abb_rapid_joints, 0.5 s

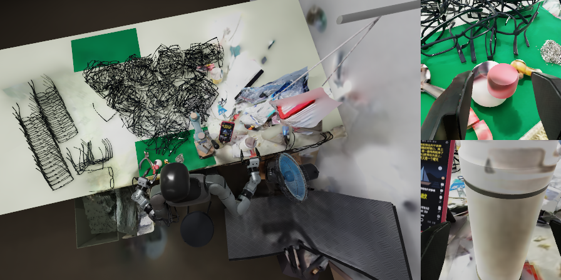R joints 41 -26 -37 -6 51 -15 44, 133 -374 135, 98 -4 -17, -4 -100 0, 81. L joints 36 13 40 -18 -26 -9 -73, 118 222 77, 80 -54 -28, -55 -83 1, 45. Camera 77 -130 1133, 16 -3 -99, -18 -98 0
T_ROB_R: MoveAbsJ [40.9,-26.1,-36.9,-5.7,50.7,-15.1,43.7], vmax, fine, tool0;
T_ROB_R: g_MoveTo 80.9;
T_ROB_L: MoveAbsJ [35.7,12.9,39.6,-17.6,-25.8,-8.9,-73.5], vmax, fine, tool0;
T_ROB_L: g_MoveTo 44.5;

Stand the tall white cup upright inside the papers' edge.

T_ROB_R: MoveAbsJ [44.7,-24.4,-39.2,-6.6,53.6,-16.3,47.3], vmax, fine, tool0;
T_ROB_R: g_MoveTo 81.8;
T_ROB_L: g_MoveTo 45.7;
